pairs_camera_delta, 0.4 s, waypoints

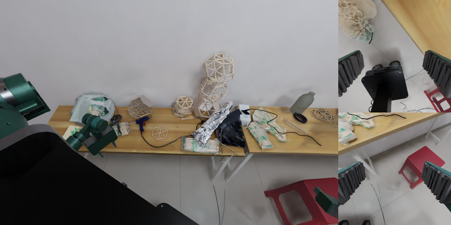R 693 363 699, 37 -3 93, 86 39 -33, 80. L -351 218 928, 0 63 77, 70 -56 45, 80. Base. Head 30 50. Camera 969, -1 -64 -77

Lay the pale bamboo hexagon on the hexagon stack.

R: position x=+0 y=+0 z=+0 rotation rx=+0.0 ry=+0.0 rz=+0.1 | base forward=+20 left=-6 turn_left=-2.3
